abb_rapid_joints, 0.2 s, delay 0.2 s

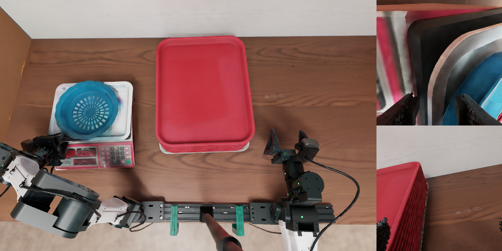R joints -1 1 2 -6 -3 10, 241 -249 190, 100 2 -10, 0 -99 -17, 90. L joints 63 96 59 -37 41 -33, 241 508 117, 68 -8 -73, 74 5 68, 30. Camera 32 45 916, 31 2 -95, 1 -100 -2
T_ROB_R: MoveAbsJ [-1.1,0.8,1.9,-6.3,-3.1,10.2], vmax, fine, tool0;
T_ROB_R: g_MoveTo 90.2;
T_ROB_L: MoveAbsJ [63.2,95.5,59.5,-37.3,40.6,-32.6], vmax, fine, tool0;
T_ROB_L: g_MoveTo 29.6;

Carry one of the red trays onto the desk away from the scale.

T_ROB_R: MoveAbsJ [-0.5,3.0,3.5,-5.8,-2.5,10.1], vmax, fine, tool0;
T_ROB_R: g_MoveTo 81.9;
T_ROB_L: MoveAbsJ [69.3,91.3,65.3,-52.1,42.2,-24.4], vmax, fine, tool0;
T_ROB_L: g_MoveTo 39.4;
